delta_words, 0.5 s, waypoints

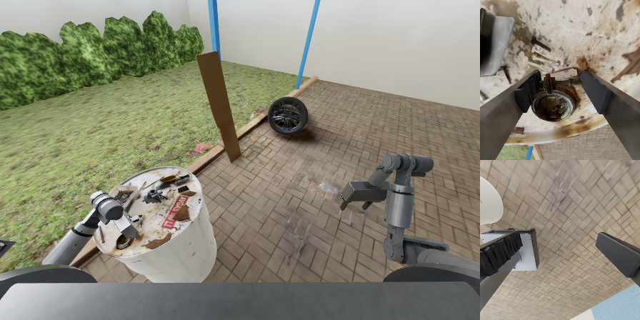R 541 696 411, 3 100 -1, 100 -3 0, 96. L -530 828 348, 0 100 0, 76 0 -65, 51. Base. Camera 850, 0 69 73, 100 0 0

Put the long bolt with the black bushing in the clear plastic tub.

R right 0 L left 43 up 71 away 52 tipaway 0 close 42 B500500500
